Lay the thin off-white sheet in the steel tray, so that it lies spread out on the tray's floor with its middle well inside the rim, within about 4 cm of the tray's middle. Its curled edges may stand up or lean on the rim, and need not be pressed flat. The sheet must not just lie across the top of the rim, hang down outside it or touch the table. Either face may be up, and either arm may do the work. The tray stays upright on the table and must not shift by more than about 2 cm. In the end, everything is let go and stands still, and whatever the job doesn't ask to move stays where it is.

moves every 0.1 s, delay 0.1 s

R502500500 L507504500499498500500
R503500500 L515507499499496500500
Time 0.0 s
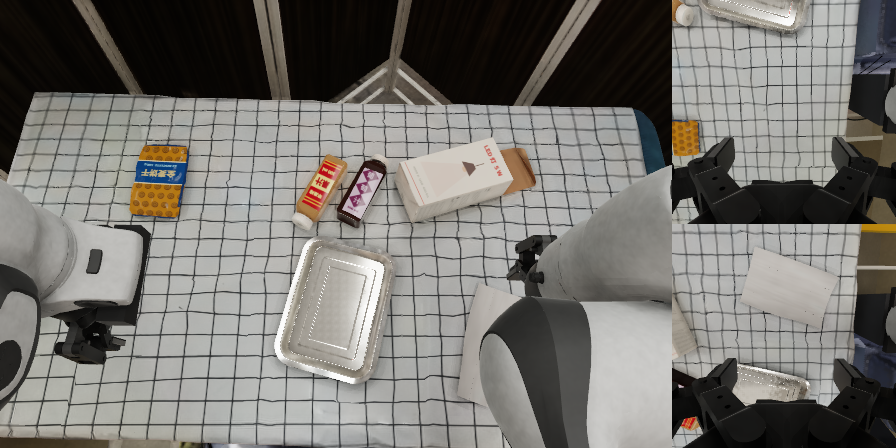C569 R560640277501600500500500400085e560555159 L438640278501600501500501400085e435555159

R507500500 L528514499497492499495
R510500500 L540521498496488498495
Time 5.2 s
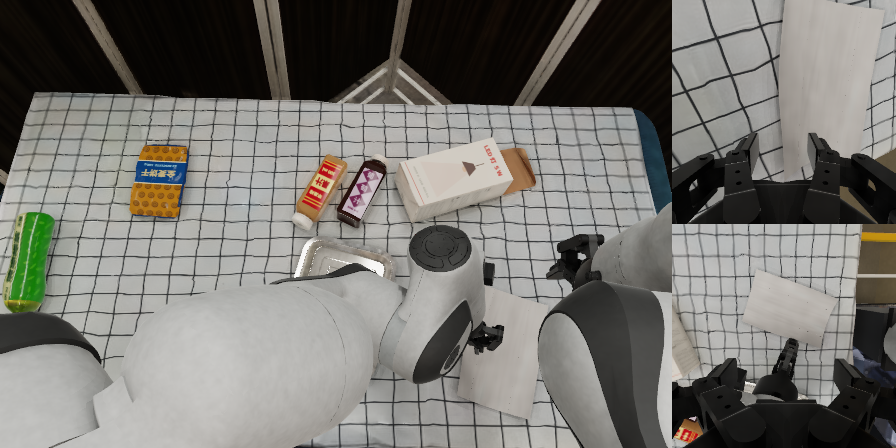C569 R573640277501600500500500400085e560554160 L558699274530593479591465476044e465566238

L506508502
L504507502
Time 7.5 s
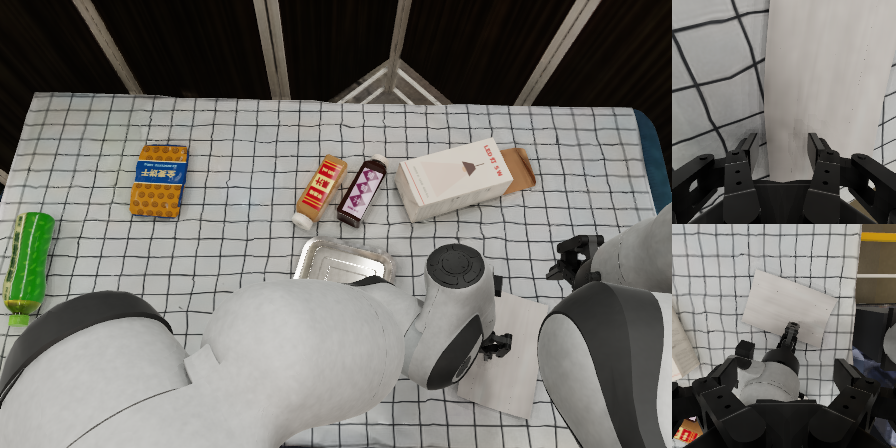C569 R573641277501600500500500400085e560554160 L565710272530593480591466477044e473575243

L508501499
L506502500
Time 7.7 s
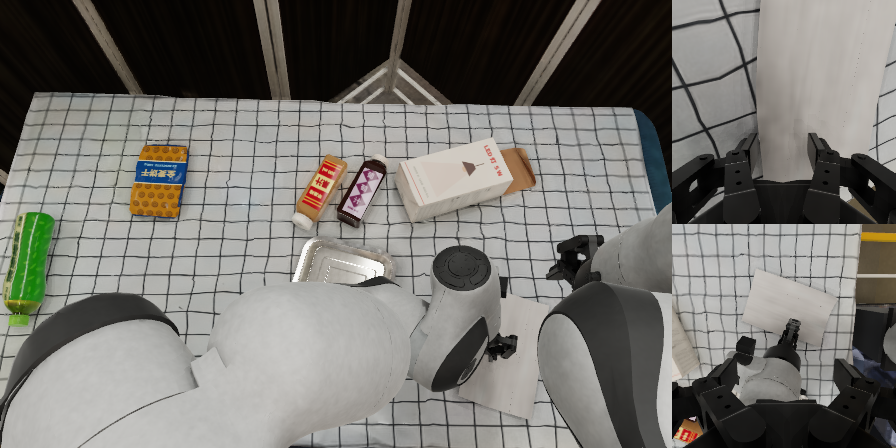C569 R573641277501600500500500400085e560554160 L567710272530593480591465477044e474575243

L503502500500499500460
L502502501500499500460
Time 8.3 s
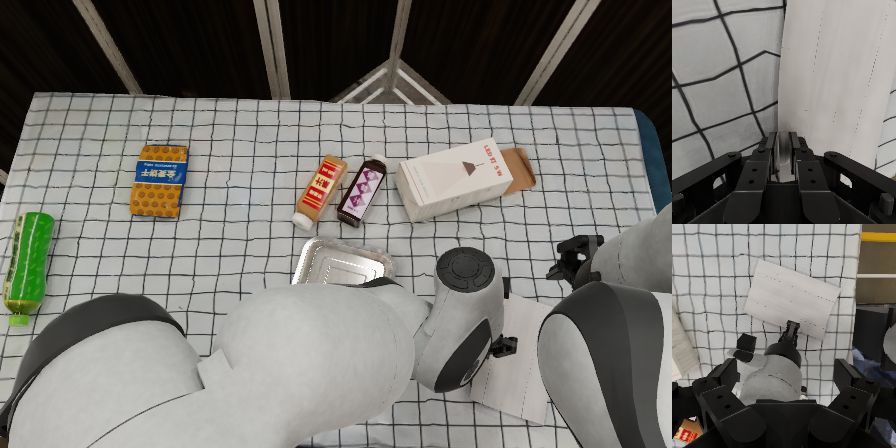C569 R573641277501600500500500400085e560554160 L568710272530593480591466478011e474576242

L501501500500500500490
L501500500500500500490
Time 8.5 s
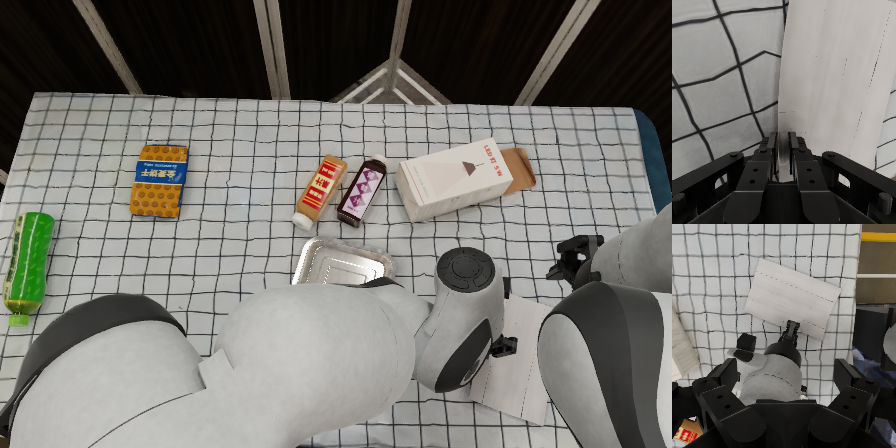C569 R573641277501600500500500400085e560554160 L568710272530593480591466478010e474576243

L500500500500500500490
L500499500
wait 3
L499495500
L499490501
L494477502
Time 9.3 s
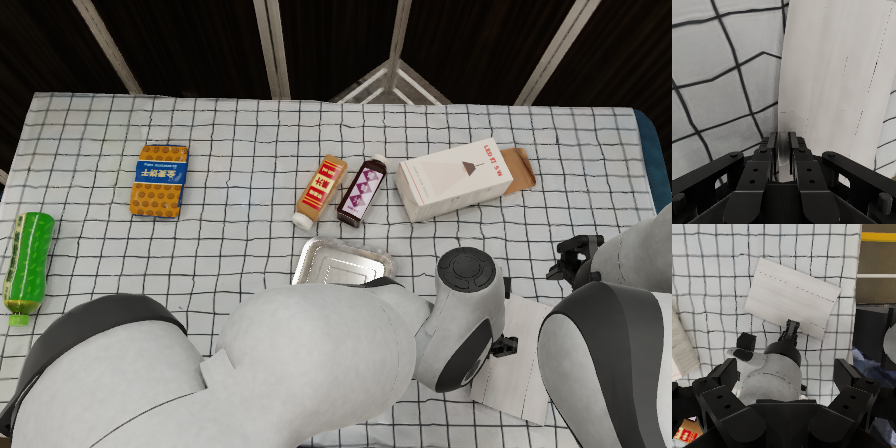C569 R573641277501600500500500400085e560554160 L569710272530593480591465478010e475576243

L489465502
L477450503
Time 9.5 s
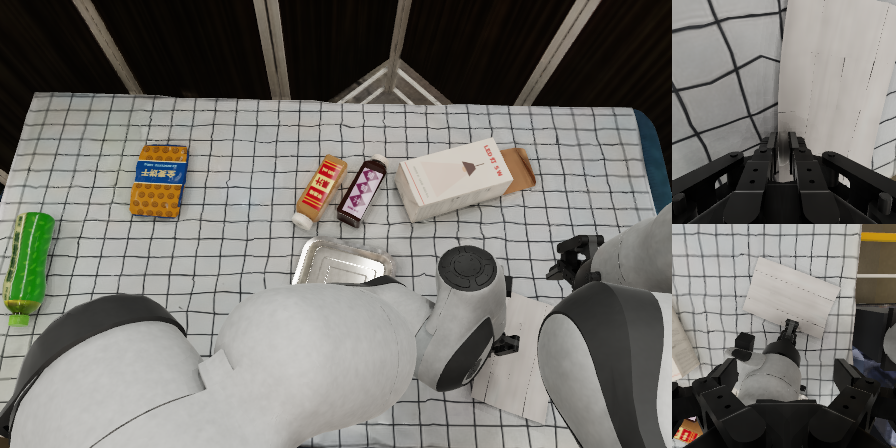C569 R573641277501600500500500400085e560554160 L569709273531593481591465478010e474575242

L464440503498499501490
L452434501
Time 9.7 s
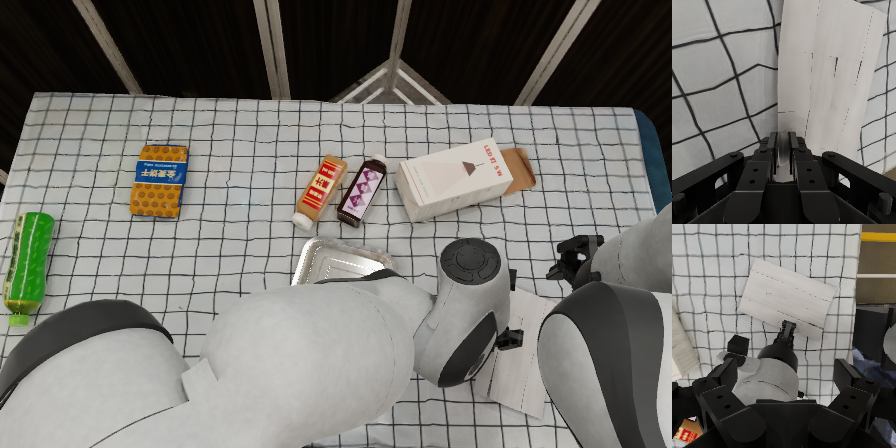C569 R573641277501600500500500400085e560554160 L568703275531593482591465477010e472572240

L444432499498499500490
L440433497
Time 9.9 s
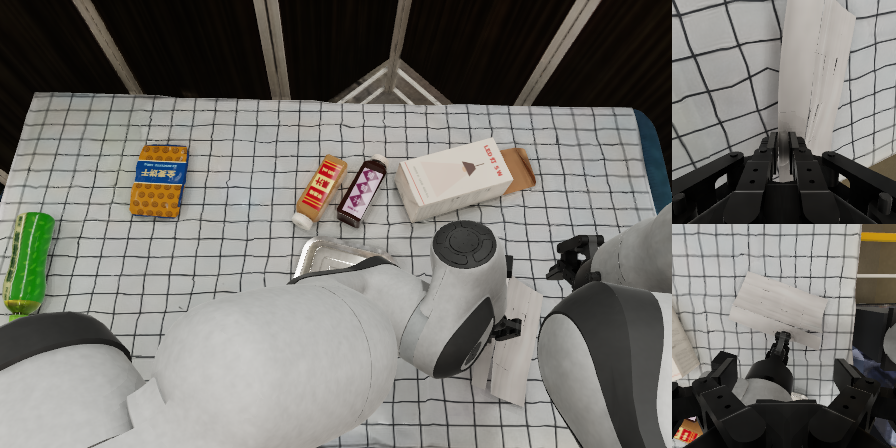C569 R573641277501600500500500400085e560554160 L564694277532593482591465480010e467567236

L439434496498501500490
L441437494
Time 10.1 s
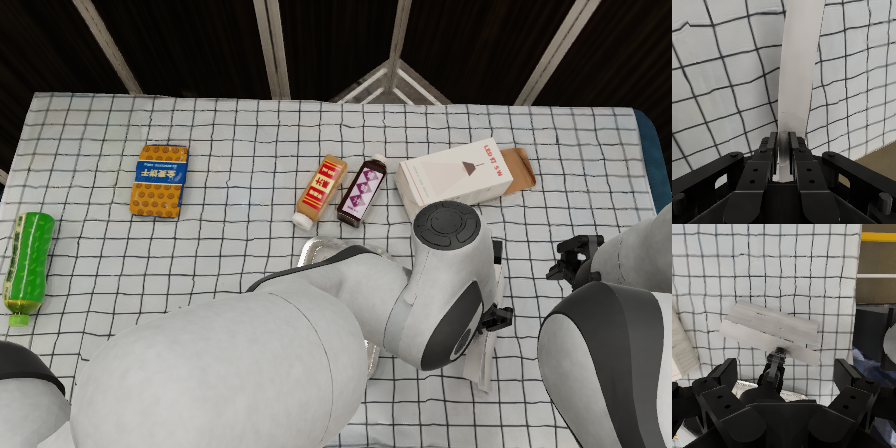C569 R573641277501600500500500400085e560554160 L557685279532593482592465481010e461561231

L444440494499501500490
L454452491
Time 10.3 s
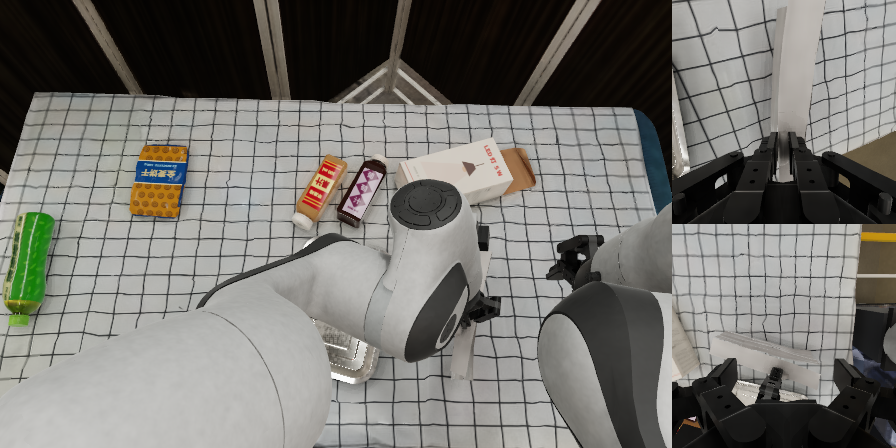C569 R573641277501600500500500400085e560554160 L550676281532593482592465482010e456556224

L462464489
L473480487
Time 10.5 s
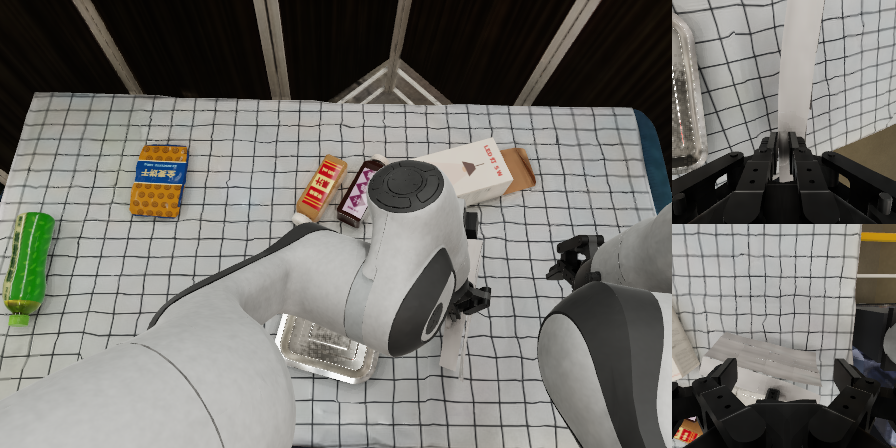C569 R573641277501600500500500400085e560554160 L545668282532593483592465482010e453553218

L482491486498502499490
L487498487497502499490
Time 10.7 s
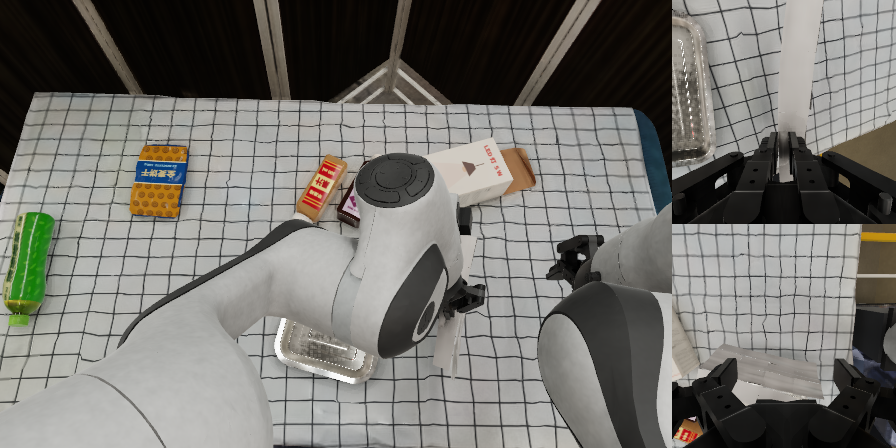C569 R573641277501600500500500400085e560554160 L542665282532593484592465482010e451551215

L489500488497502499490
L490500489497503499490
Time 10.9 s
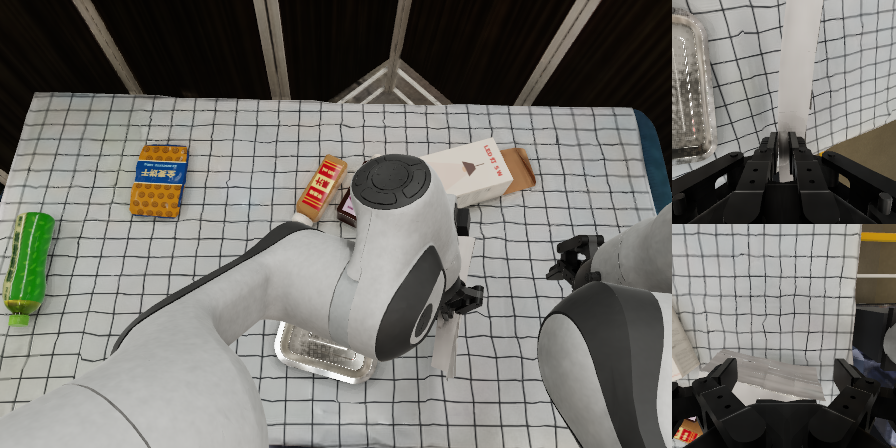C569 R573641277501600500500500400085e560554160 L542665281532593484592465483010e451551214

L491499490498503499490
L492498492
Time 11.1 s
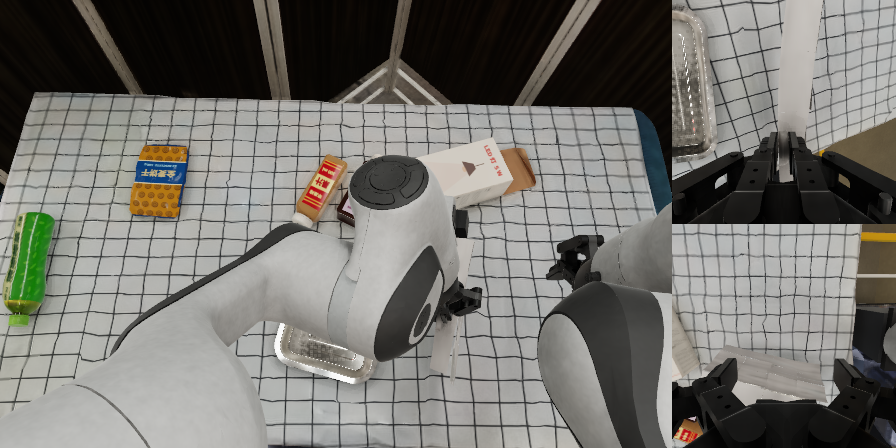C569 R573641277501600500500500400085e560554160 L541665280532593482592465482010e451551214

L494498494
L497498496
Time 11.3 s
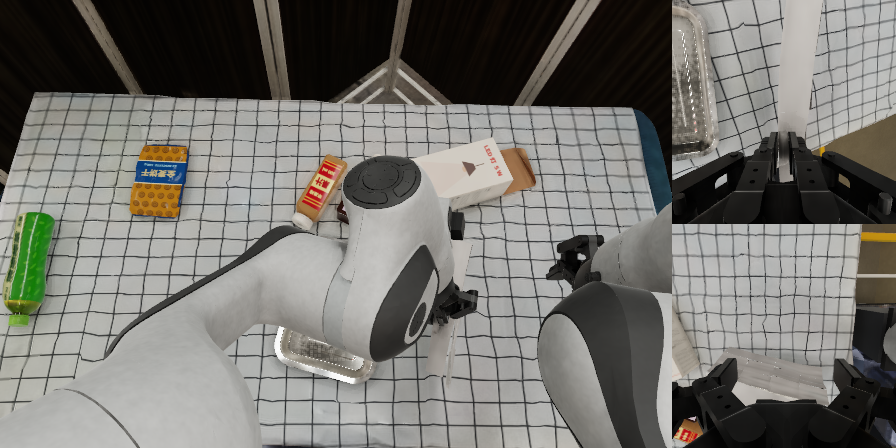C569 R573641277501600500500500400085e560554160 L540665279532593481592464481010e450551213

L499498498
hold
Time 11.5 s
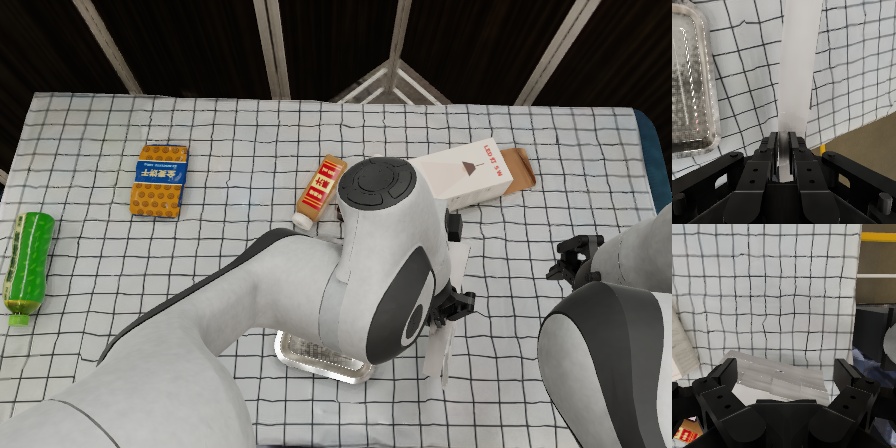C569 R573641277501600500500500400085e560554160 L539664279532593481591464481010e450550212

hold
L502501501
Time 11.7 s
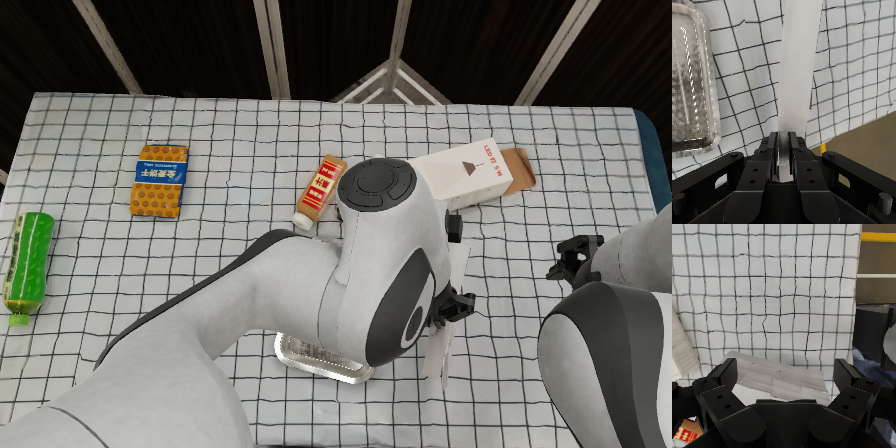C569 R573641277501600500500500400085e560554160 L539664278532593481591464481010e450550211

L501502501
L501502501
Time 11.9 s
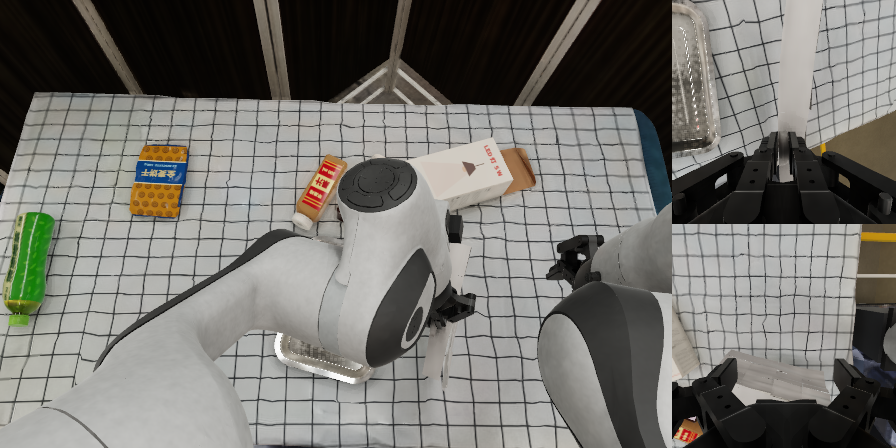C569 R573641277501600500500500400085e560554160 L539664278532593481591464481010e450550211

L501501501
L502501501
L502501501
L502501501
L494502503499499500490
L487503505
L473506508499497499490
L461508510499497499490
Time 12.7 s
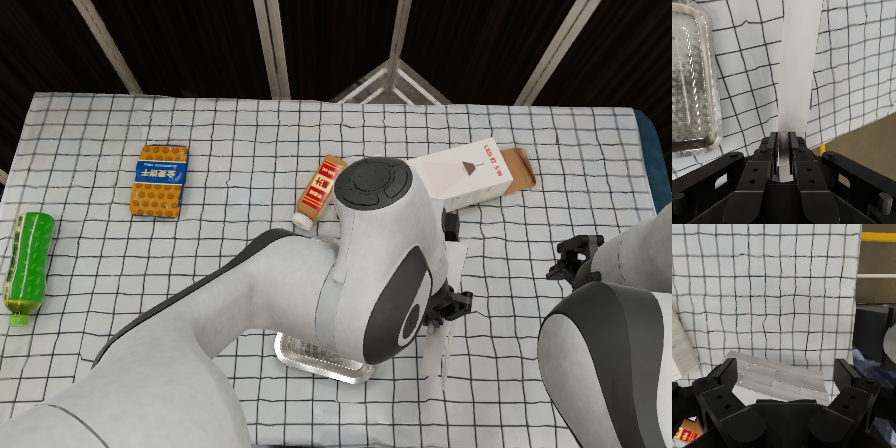C569 R573641277501600500500500400085e560554160 L538665279533593481591464482010e450550211

L460508508
L458512508501498499490
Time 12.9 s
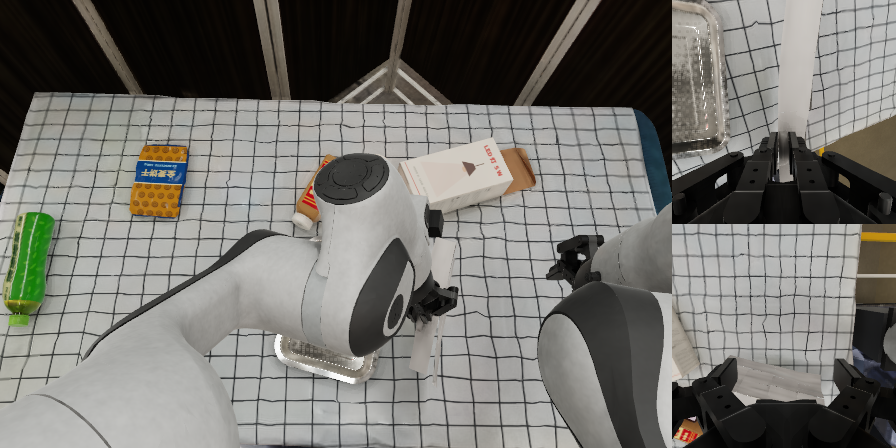C569 R573641277501600500500500400085e560554160 L533667281534592481592463484010e449550212

L459516506
L468513503
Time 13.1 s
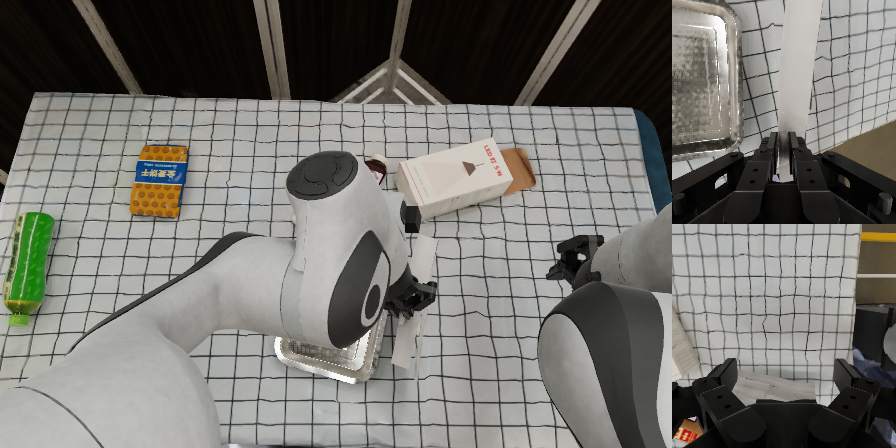C569 R573641277501600500500500400085e560554160 L527669282534592480592463485010e448550211

L468518505
L468522507
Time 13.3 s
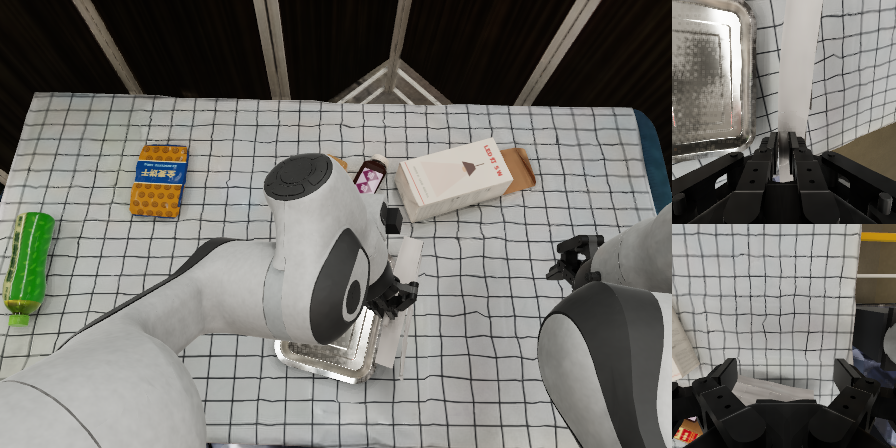C569 R573641277501600500500500400085e560554160 L522672283534592479591462485010e447550211

L476517507503499500490
L473520508
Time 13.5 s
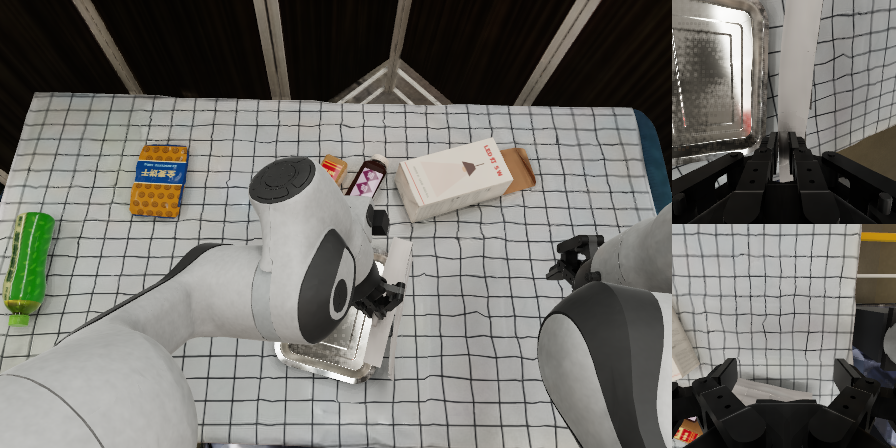C569 R573641277501600500500500400085e560554160 L518674283534592480591462485010e447550212

L471522510
L467526512
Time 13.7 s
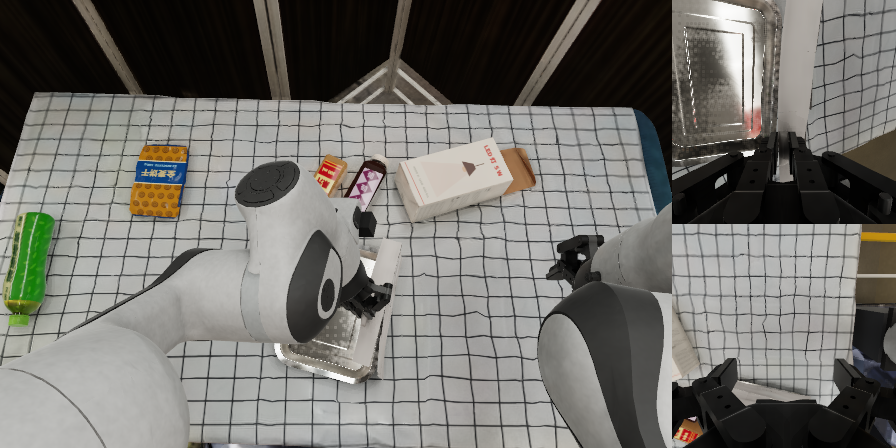C569 R573641277501600500500500400085e560554160 L514677284534592480592463486010e446550212

L463530513
L463532513
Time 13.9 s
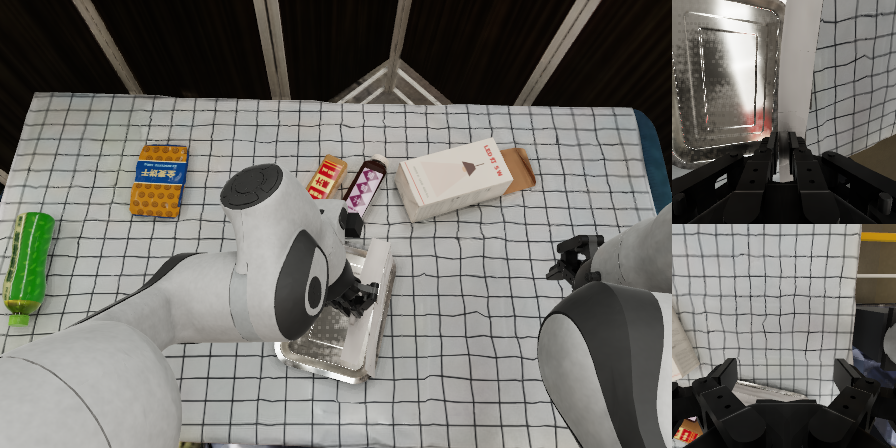C569 R573641277501600500500500400085e560554160 L509680285534592480592463486010e446550214

L464532513
L467533512
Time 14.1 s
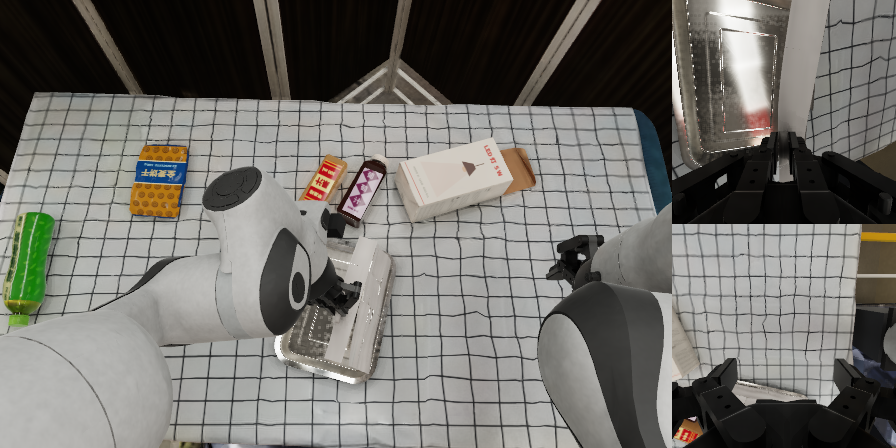C569 R573641277501600500500500400085e560554160 L503684286535592480592462486010e445551216

L470534512
L480525510
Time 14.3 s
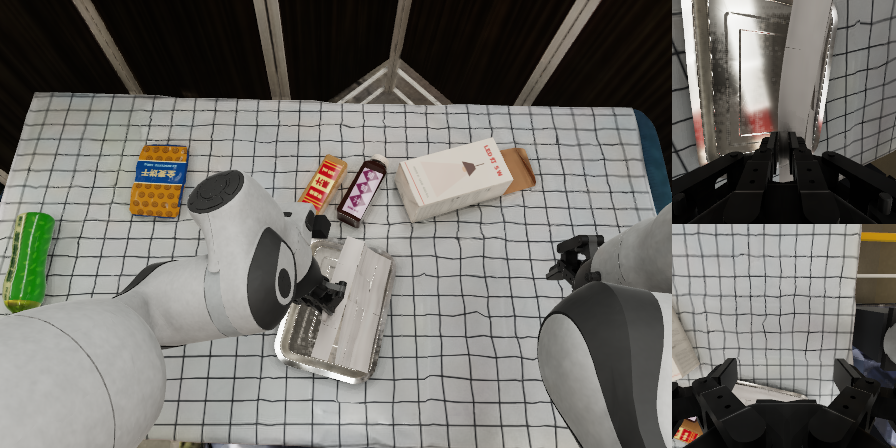C569 R573641277501600500500500400085e560554160 L498689287535592480592462486010e445551219

L483524509
L485522508
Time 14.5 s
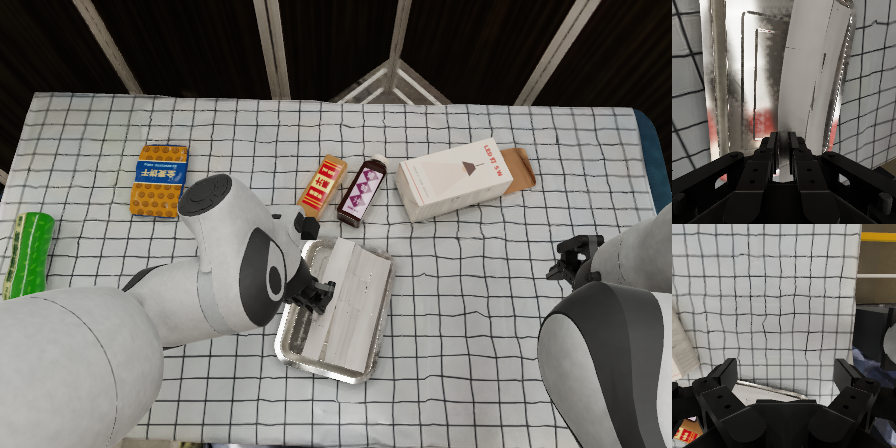C569 R573641277501600500500500400085e560554160 L495693288535592480591462486010e444552222

L486521508
L486521508
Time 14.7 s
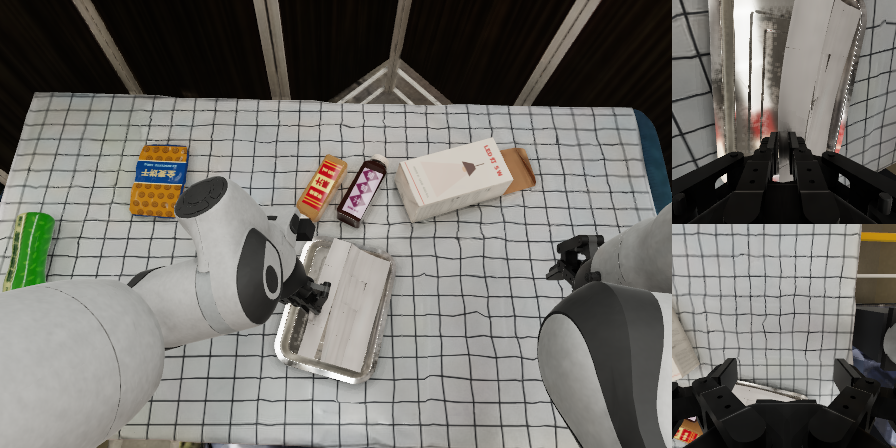C569 R573641277501600500500500400085e560554160 L493695288535592480591462486010e444553224

L487519508
L489516507
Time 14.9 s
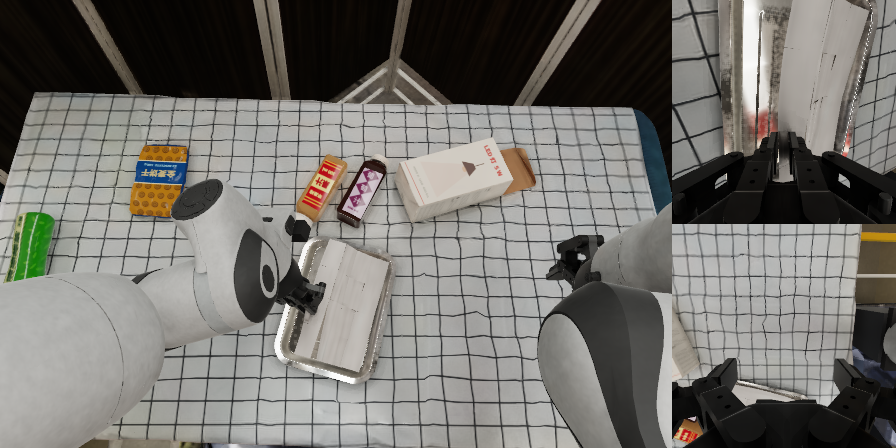C569 R573641277501600500500500400085e560554160 L491698289535592480591462486010e444554226

L491514507
L493513507
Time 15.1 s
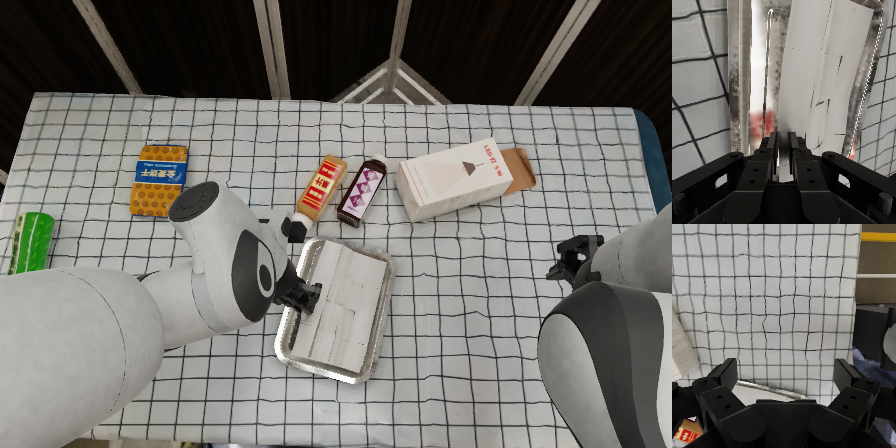C569 R573641277501600500500500400085e560554160 L490700289535592480591462486010e444555228

L495510507
L494510507
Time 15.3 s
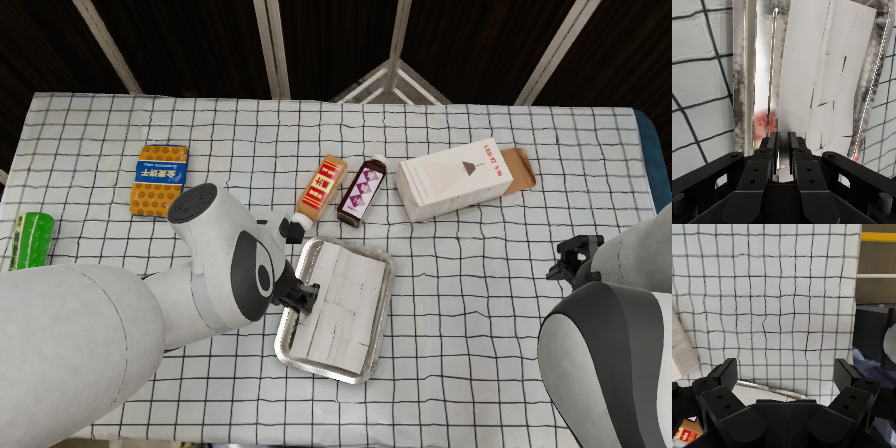C569 R573641277501600500500500400085e560554160 L489701289535592480591462486010e444555229

L494510508
L494509508
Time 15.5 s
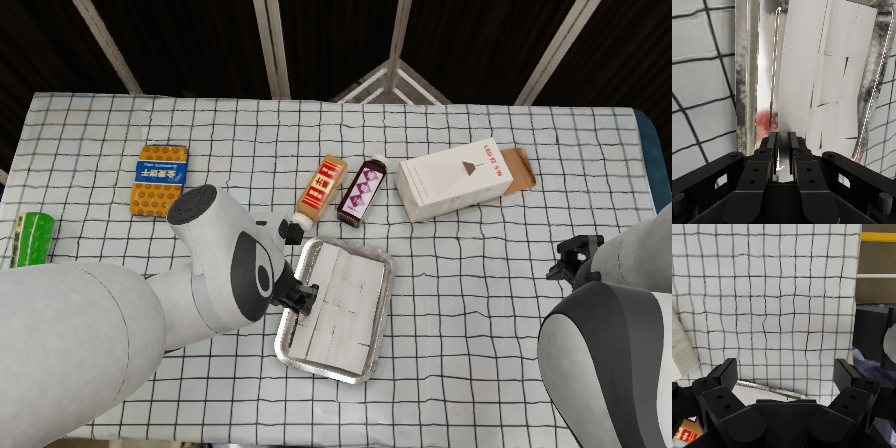C569 R573641277501600500500500400085e560554160 L489702289535592480591462486010e444556230

L495507508
L496506507
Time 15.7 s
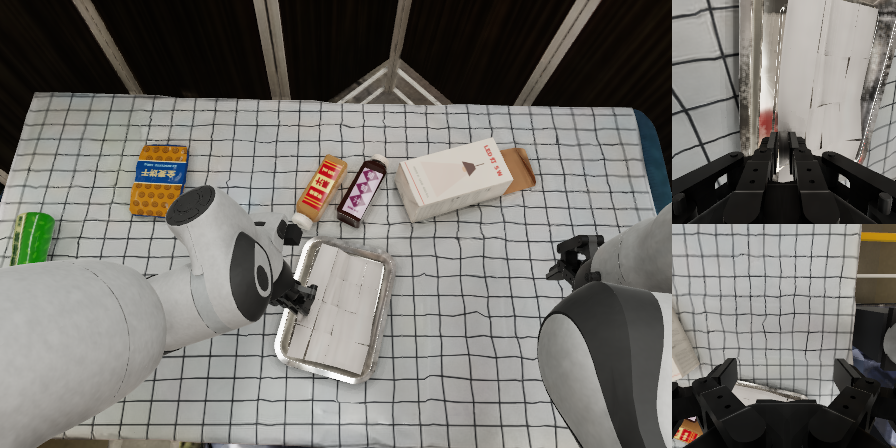C569 R573641277501600500500500400085e560554160 L488703289535592480591462486010e444556230

L498504507
L498504507
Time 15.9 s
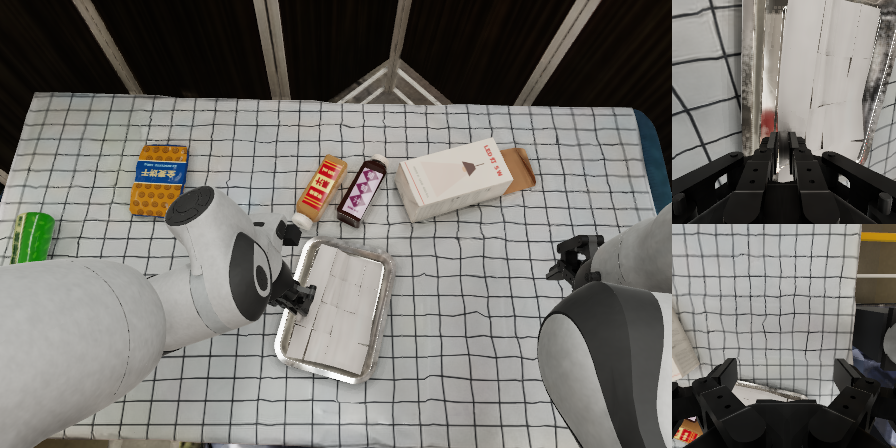C569 R573641277501600500500500400085e560554160 L488703289535592480591462486010e444556231

L498504507
L498504507
L499503506
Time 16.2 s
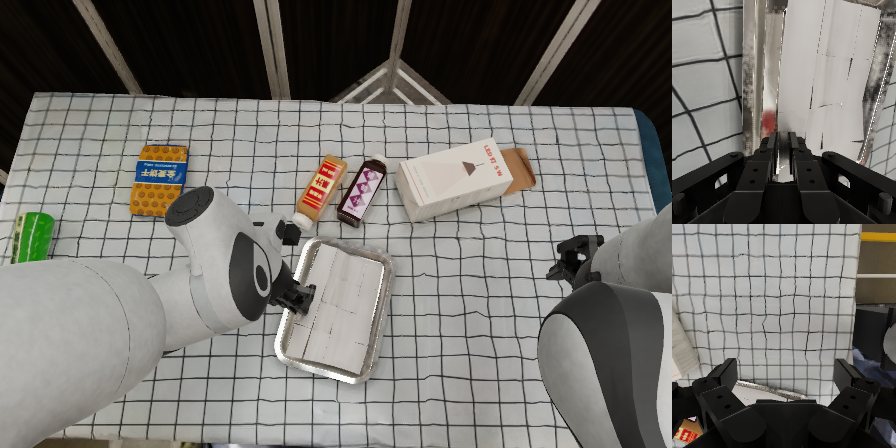C569 R573641277501600500500500400085e560554160 L487703290535592481591462486010e444556231

L500502505
L501501503
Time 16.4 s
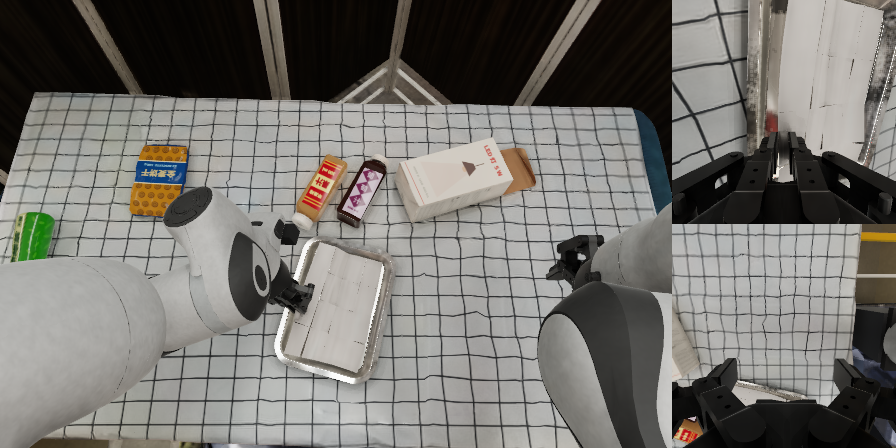C569 R573641277501600500500500400085e560554160 L487704290535592482592463485010e444556231

L502500502
L502500501
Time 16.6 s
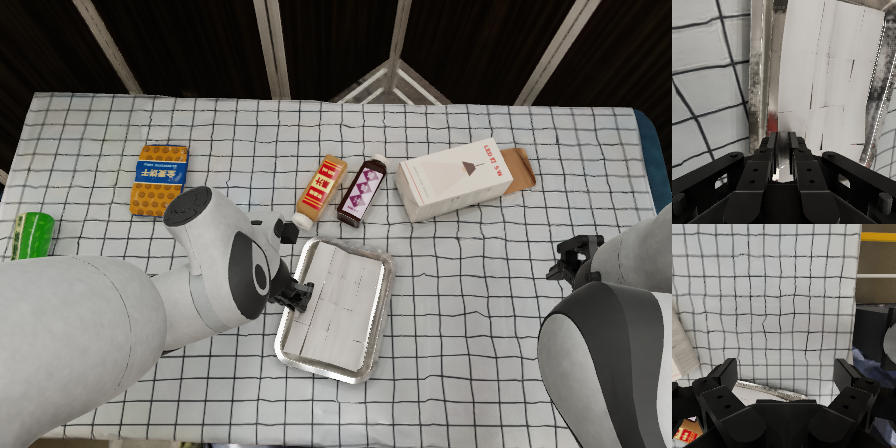C569 R573641277501600500500500400085e560554160 L487704291535592482592463485010e444556232

hold
hold
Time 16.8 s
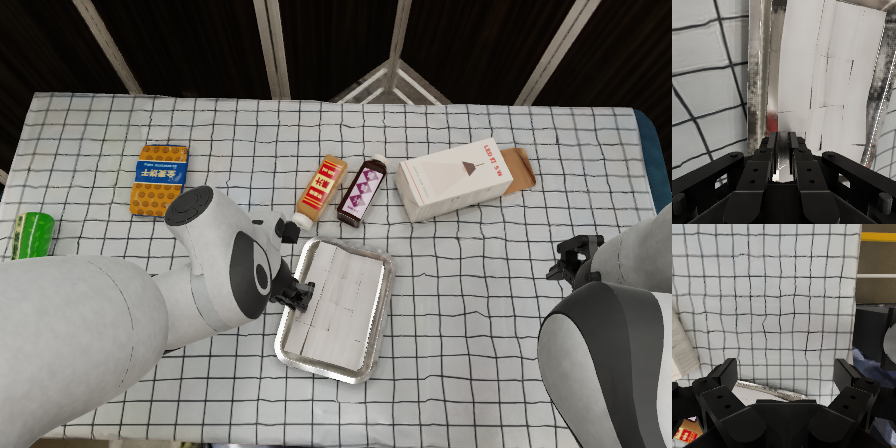C569 R573641277501600500500500400085e560554160 L487704291535592482592463485010e444557232

hold
hold
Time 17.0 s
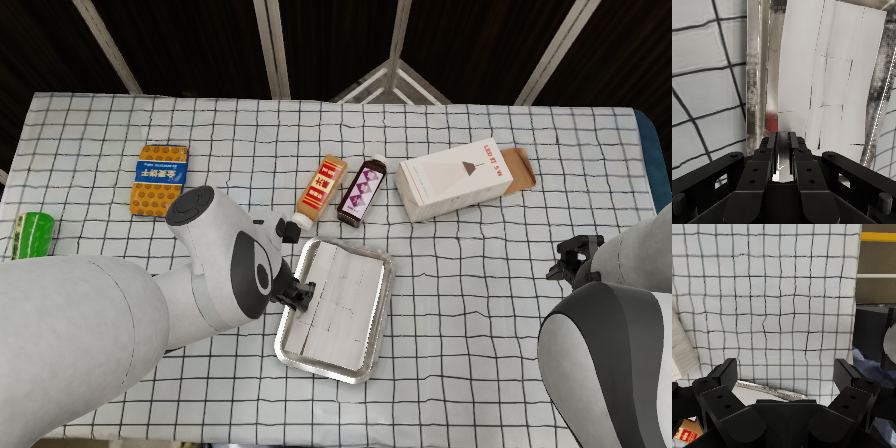C569 R573641277501600500500500400085e560554160 L487704291535592482592463485010e444557232

hold
hold
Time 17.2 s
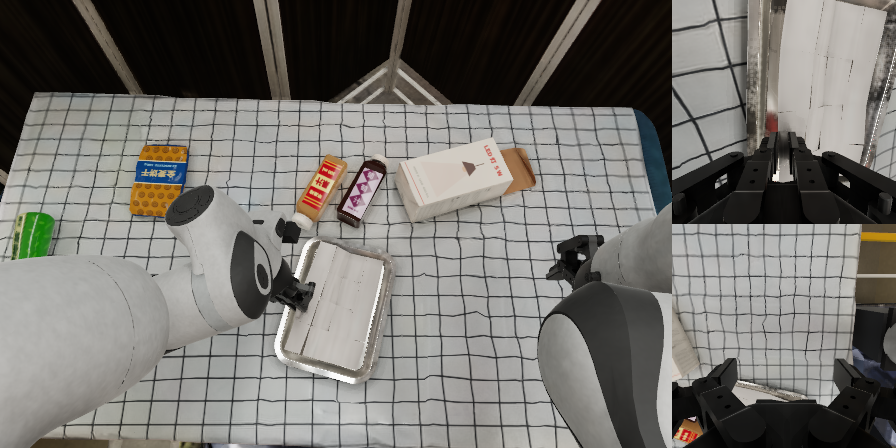C569 R573641277501600500500500400085e560554160 L487704291535592482592463485010e444557232

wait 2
L500500499500500500517
L500500499500500500517
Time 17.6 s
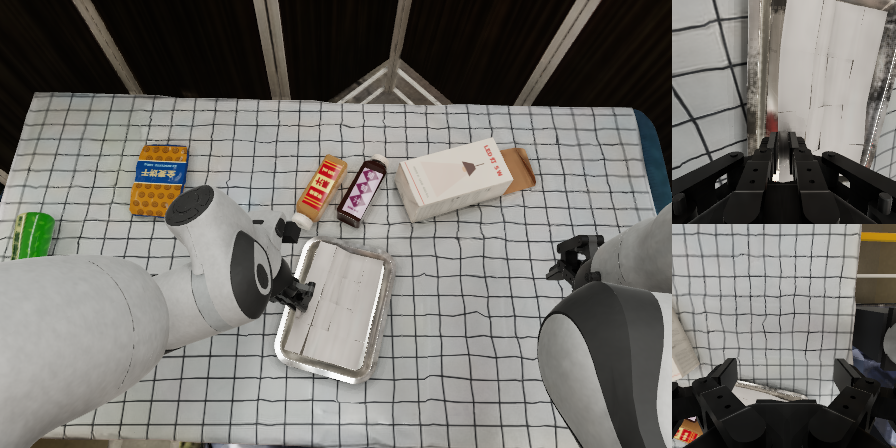C569 R573641277501600500500500400085e560554160 L487704291535592482592463485010e444557232

L500500499500500500517
L500500499500500500508
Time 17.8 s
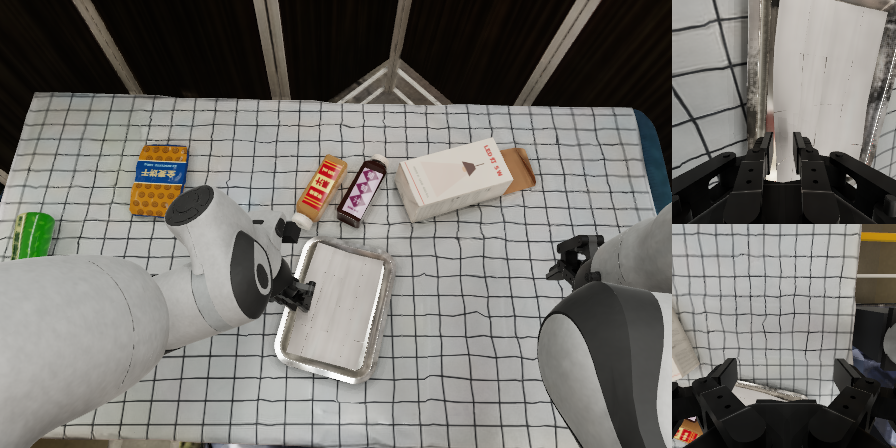C569 R573641277501600500500500400085e560554160 L487704291535592482592463485023e444557232

hold
hold
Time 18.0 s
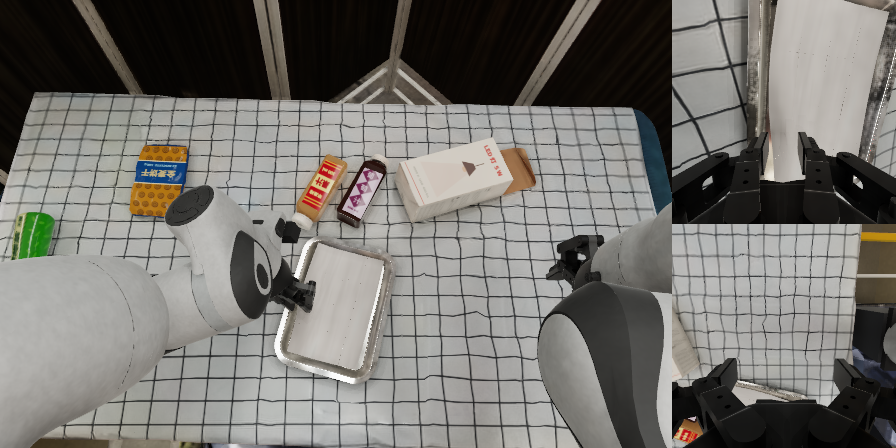C569 R573641277501600500500500400085e560554160 L487704291535592482592463485027e444557232

hold
hold
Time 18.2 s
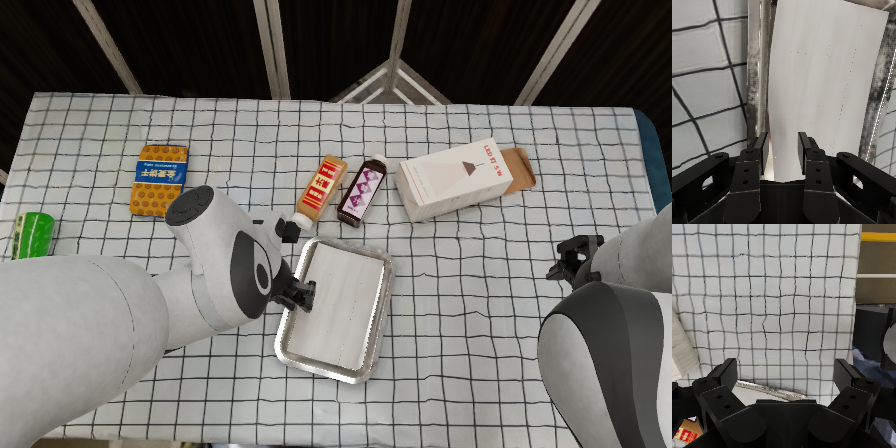C569 R573641277501600500500500400085e560554160 L487704291535592482592463485027e444557232

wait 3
L499496500
L498492500
L494480501500500500510
L490468502500501500510
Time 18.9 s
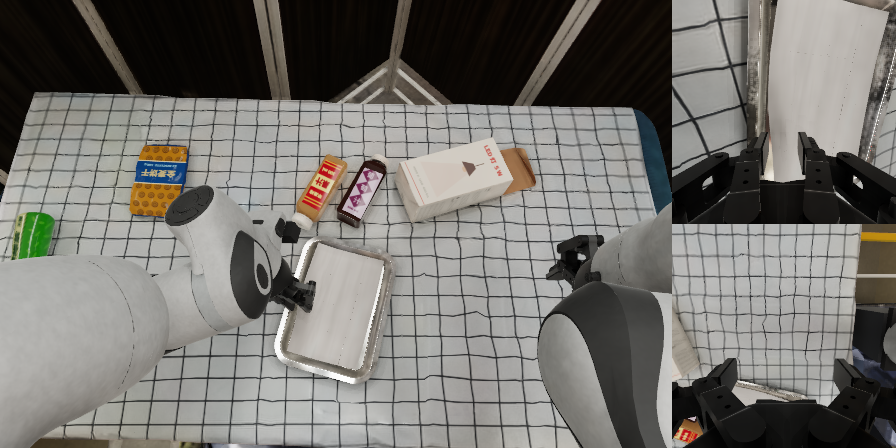C569 R573641277501600500500500400085e560554160 L487704291535592482592463485029e444556231

L484452502500501500528
L478441501499501500521
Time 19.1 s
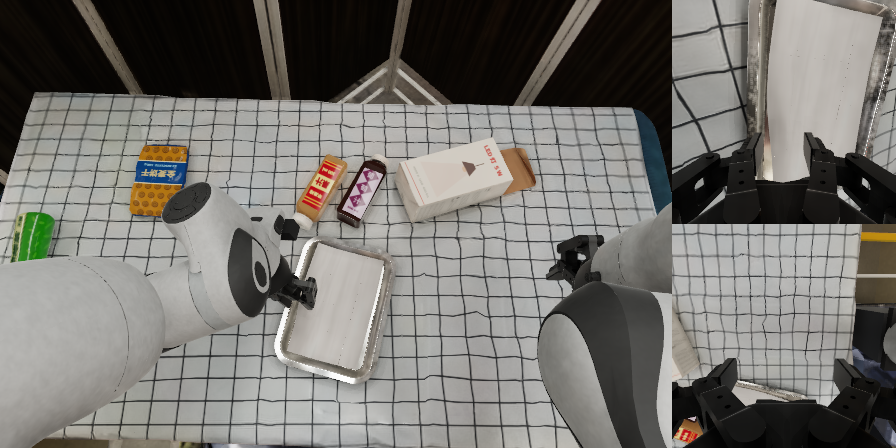C569 R573641277501600500500500400085e560554160 L487701292535592483591462485039e443555229

L474435500499500501540
L471434499498499502531
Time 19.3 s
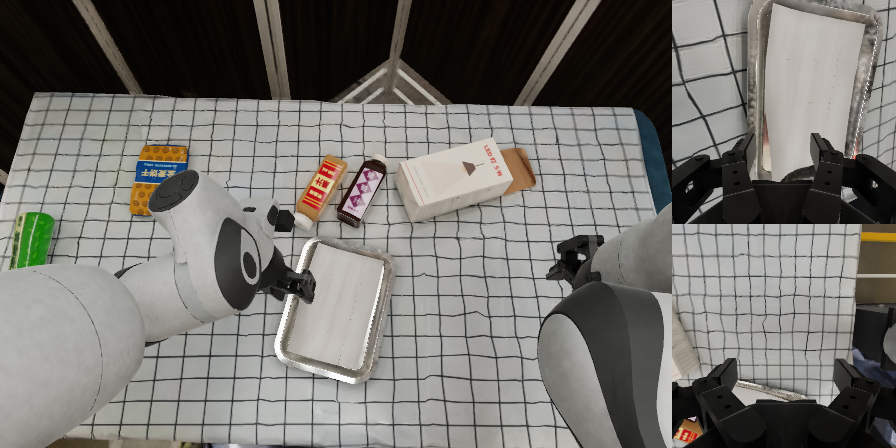C569 R573641277501600500500500400085e560554160 L485694294536592483591461484053e442553224

L475446496498499502527
L479458494498499503519
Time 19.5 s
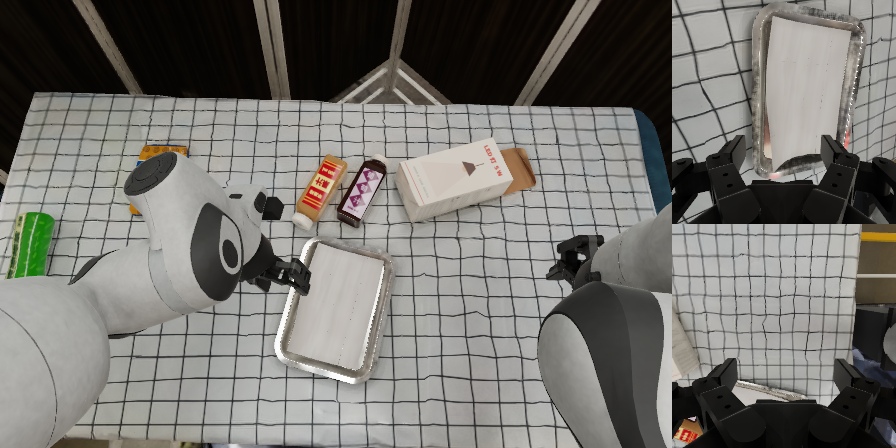C569 R573641277501600500500500400085e560554160 L482685295537592484590461483071e441551217

L485474493497500503510
L488487492497500503500
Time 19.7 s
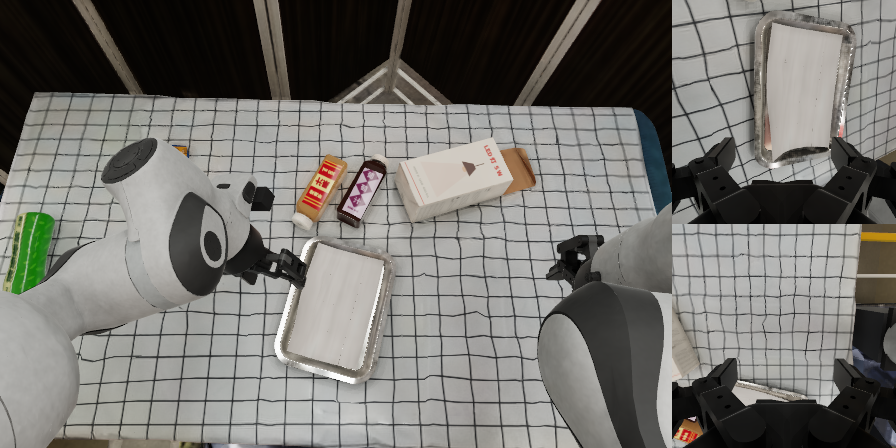C569 R573641277501600500500500400085e560554160 L480679295537592485590461483084e440549213

L490494492496500503500
L491497492496499503500
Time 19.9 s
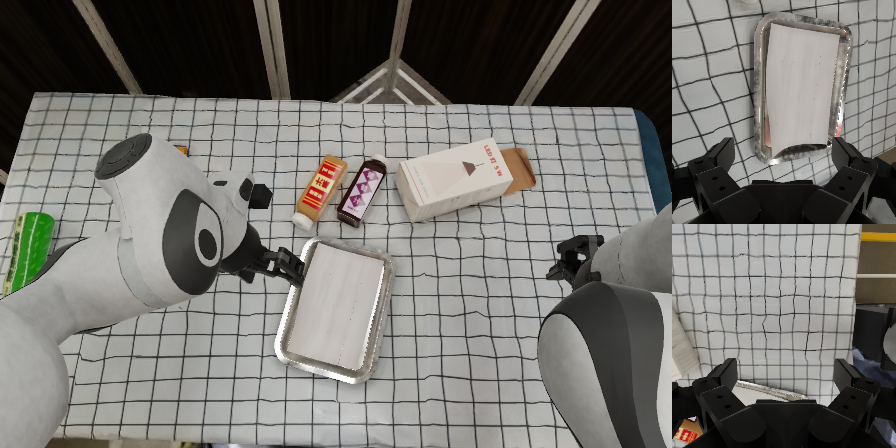C569 R573641277501600500500500400085e560554160 L480677295537592484590461483085e440549211

L491497493497499503500
L491497493497499503500
